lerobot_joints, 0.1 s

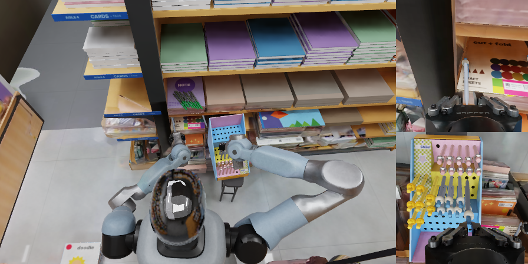R joints -103 -37 74 126 -35 19 -44, 488 -164 231, 56 13 -82, -22 97 0, 9. L joints 24 -75 17 -92 -67 26 -73, 654 111 81, 80 21 -56, 25 -97 0, 21. Camera -141 -49 1286, 55 2 -83, 4 -100 0
{"right_j1.pos": -102.9, "right_j2.pos": -37.1, "right_j3.pos": 73.7, "right_j4.pos": 125.6, "right_j5.pos": -35.0, "right_j6.pos": 18.9, "right_j7.pos": -44.0, "right_grip.pos": 8, "left_j1.pos": 24.3, "left_j2.pos": -74.5, "left_j3.pos": 17.0, "left_j4.pos": -91.8, "left_j5.pos": -67.0, "left_j6.pos": 25.9, "left_j7.pos": -73.3, "left_grip.pos": 20}

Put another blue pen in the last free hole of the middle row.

{"right_j1.pos": -103.2, "right_j2.pos": -37.2, "right_j3.pos": 73.4, "right_j4.pos": 125.7, "right_j5.pos": -35.8, "right_j6.pos": 19.1, "right_j7.pos": -43.9, "right_grip.pos": 0, "left_j1.pos": 22.3, "left_j2.pos": -74.1, "left_j3.pos": 18.3, "left_j4.pos": -87.2, "left_j5.pos": -67.5, "left_j6.pos": 23.9, "left_j7.pos": -70.4, "left_grip.pos": 21}
